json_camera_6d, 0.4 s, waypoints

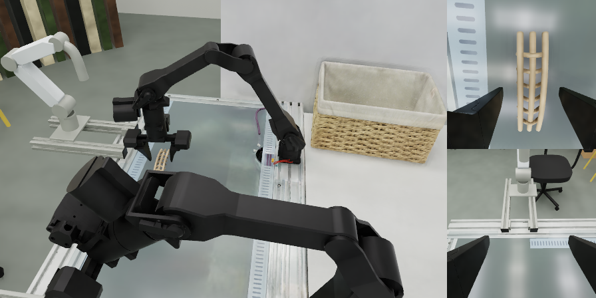R -232 166 574, -77 41 50, 15 -64 76, 86. L -187 26 1131, 1 76 65, 100 3 -6, 60. Camera 774, 1 -76 -65
{"right": {"position": [-0.232, 0.166, 0.574], "rotation": [-0.625, -0.655, -0.425, 0.151, -0.636, 0.757], "gripper": 0.086}, "left": {"position": [-0.187, 0.026, 1.131], "rotation": [0.068, -0.649, 0.758, 0.998, 0.033, -0.061], "gripper": 0.060}}

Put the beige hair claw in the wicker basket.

{"right": {"position": [-0.232, 0.166, 0.574], "rotation": [-0.624, -0.655, -0.426, 0.151, -0.636, 0.757], "gripper": 0.086}, "left": {"position": [-0.186, 0.033, 1.136], "rotation": [0.068, -0.647, 0.759, 0.998, 0.028, -0.065], "gripper": 0.020}}
